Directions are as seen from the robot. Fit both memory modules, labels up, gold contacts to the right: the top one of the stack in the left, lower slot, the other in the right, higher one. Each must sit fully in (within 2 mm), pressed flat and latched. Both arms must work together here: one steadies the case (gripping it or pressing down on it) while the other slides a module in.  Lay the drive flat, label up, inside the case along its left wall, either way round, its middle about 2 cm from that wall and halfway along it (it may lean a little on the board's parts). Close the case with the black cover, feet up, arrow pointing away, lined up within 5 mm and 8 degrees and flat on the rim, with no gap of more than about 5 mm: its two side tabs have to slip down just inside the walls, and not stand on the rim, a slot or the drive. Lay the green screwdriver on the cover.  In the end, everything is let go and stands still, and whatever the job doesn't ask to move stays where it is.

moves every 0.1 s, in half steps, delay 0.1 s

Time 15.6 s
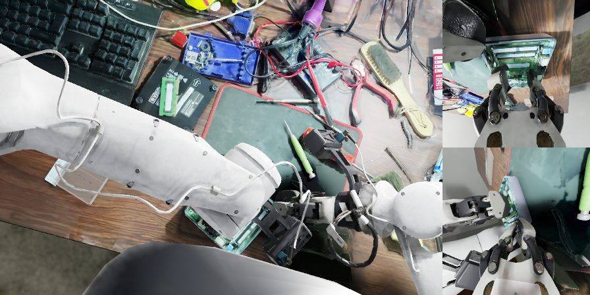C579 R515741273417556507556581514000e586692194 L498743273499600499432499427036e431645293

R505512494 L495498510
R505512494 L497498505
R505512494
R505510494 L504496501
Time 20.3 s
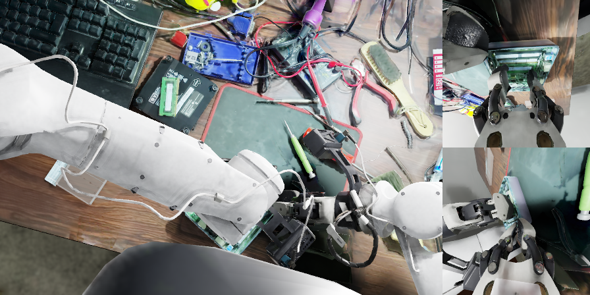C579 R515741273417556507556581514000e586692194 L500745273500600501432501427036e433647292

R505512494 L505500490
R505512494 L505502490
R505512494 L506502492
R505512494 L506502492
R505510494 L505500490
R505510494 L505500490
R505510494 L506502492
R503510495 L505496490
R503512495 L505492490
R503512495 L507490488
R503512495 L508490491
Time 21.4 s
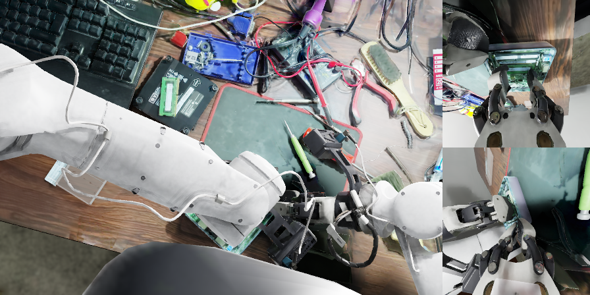C579 R515741273417556507556581514000e586692194 L501744271500600500432500427036e433647292

R503512495 L510494497
R503512495 L510500499
R503512495 L506504500
R503512495 L504504501
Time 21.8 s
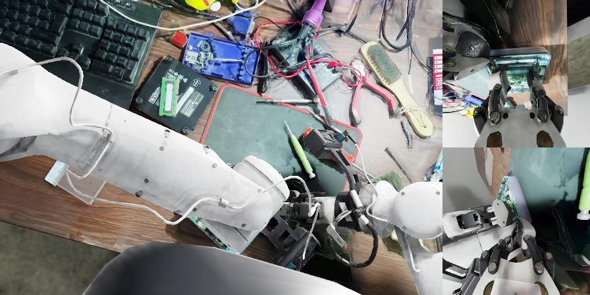C579 R515741273417556507556581514000e586692194 L502744269501600500432500427036e434647292

R503512495 L504504501
R503514495 L504502501
R503514495 L504502501
R505512494 L504502499
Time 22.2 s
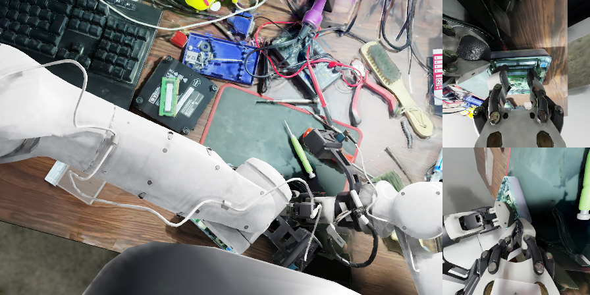C579 R515741273417556507556581514000e586692194 L503744269500600500432500427036e435647292

R505512494 L504502499
R503512495 L505500496
R503512495 L505500496
R503510495 L504502499
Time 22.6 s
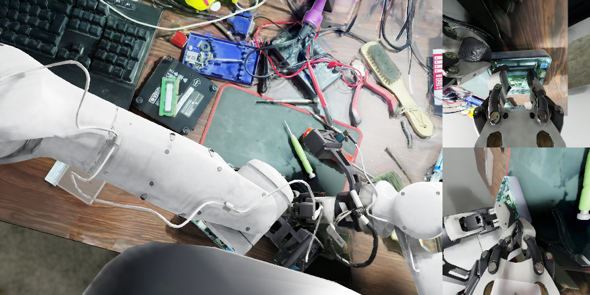C579 R515741273417556507556581514000e586692194 L503744269500600501432501427036e435647292

R503510495
R503510495
R503510495
R503510495
R503510495
R503508495
R505508494 L498488501
R503510495 L495476504
R503510495 L472468544498488494519
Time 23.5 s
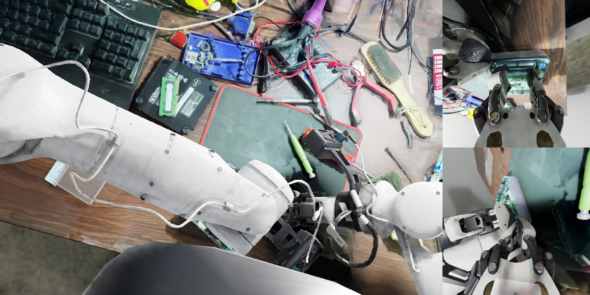C579 R516741273418556507557581513000e586692194 L503743268500600500432500427036e433647292

R503512495 L451466586497474489519
R503514495 L436476613493464485537
R503514495 L439484615492464481527
R503514495 L436494620492462481518
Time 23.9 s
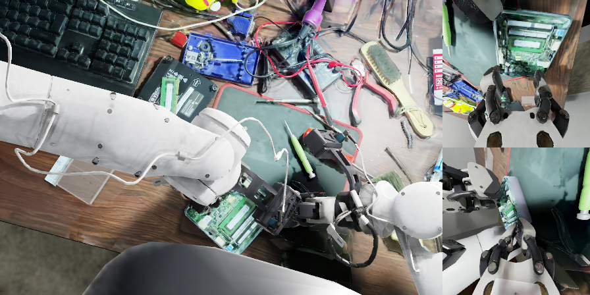C579 R516741273417556507556581514000e586692194 L493739283509599495446501416069e417643293

R505512494 L435498622492460481500e401508471
R505512494 L434502620495458483500e415514469
R503510495 L435508616492458481500
R503510495 L444506598493466485500
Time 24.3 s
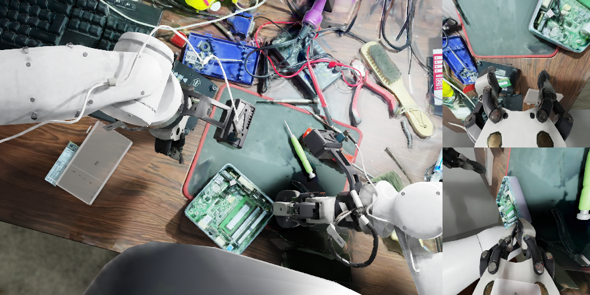C579 R516741273417556507556581514000e586692194 L481739306524597494471501404080e399643288

R503508495 L451504586495472489500
R503508495 L471502555498484492500
R503508495 L480502537499488496500
R503510495 L492500515
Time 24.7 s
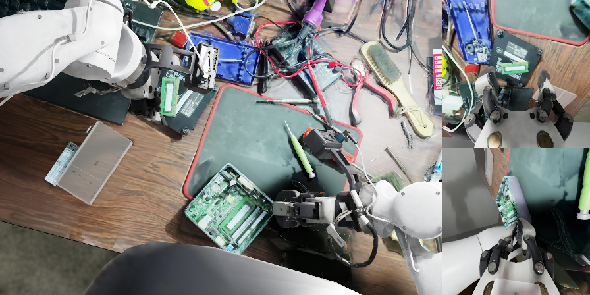C579 R516741273418556507557581514000e586692194 L473740320531595495487499401080e394644286

R503512495 L496498507
R503512495 L501496502
R503512495 L501496504
R503514495 L501496504
R503514495 L499498504
R505514494
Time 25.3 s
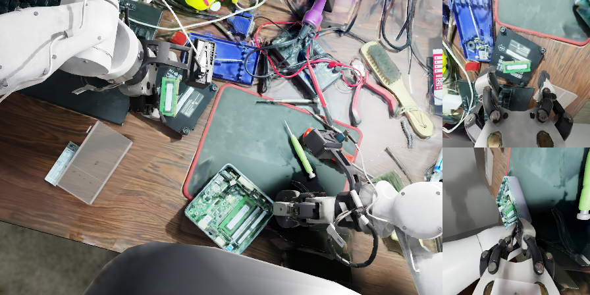C579 R516741273417556507556581514000e586692194 L472740321532595495489498401080e394644286

R505512494
R503510495
R503510495
R503510495 L500510500
R503510495 L500520500
R503508495 L499526498
R503508495 L499524496
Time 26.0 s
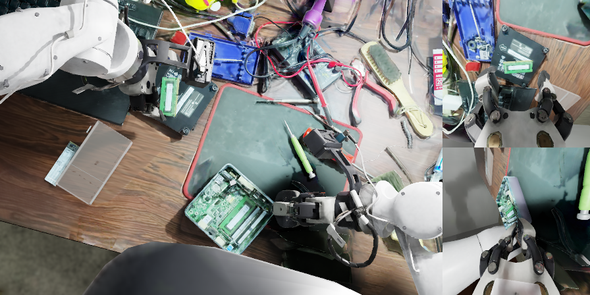C579 R516741273417556507556581514000e586692194 L472742322532594495489499401080e394645286

R503510495 L499520496
R503510495 L499514496
R503510495 L501514496
R503512495 L501516498
